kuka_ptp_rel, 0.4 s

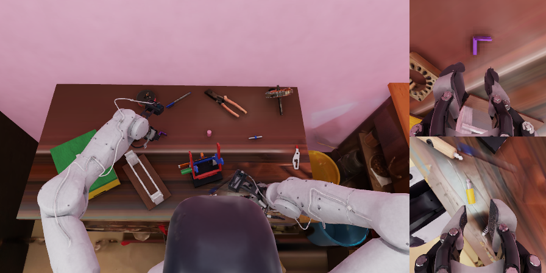R joints 63 -59 -80 -130 18 -2 4, 346 -147 102, 28 45 -85, 86 -52 1, 31. L joints -2 -60 9 -58 -3 -1 -56, 605 208 63, 30 -16 -94, -47 -89 0, 26. Camera 78 14 1111, 45 -2 -90, -1 -100 1

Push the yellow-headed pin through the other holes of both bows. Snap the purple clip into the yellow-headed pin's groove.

R: PTP_REL {A1 -2.92, A2 0.02, A3 -2.33, A4 1.39, A5 -6.72, A6 -2.10, A7 -2.52}
R: GRIP(31.5)
L: PTP_REL {A1 0.05, A2 0.06, A3 0.06, A4 0.01, A5 -0.03, A6 -0.10, A7 -0.07}
L: GRIP(26.9)
